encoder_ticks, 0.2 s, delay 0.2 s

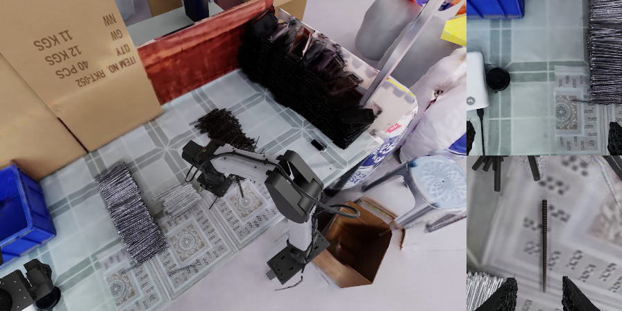R joints 19 106 77 -60 0 86, 319 -161 57, 1 1 -100, -92 -38 -2, 34. L joints 11 77 99 -83 7 11, 279 311 304, 49 -2 -87, -3 -100 1, 94. Camera 9 -16 861, 42 -30 -86, -57 -82 0
2268,3249,2922,1366,2044,3030,34,2177,2923,3174,1101,2128,2171,94

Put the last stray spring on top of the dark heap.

2269,3255,2919,1367,2043,3024,35,2177,2923,3174,1101,2128,2171,94
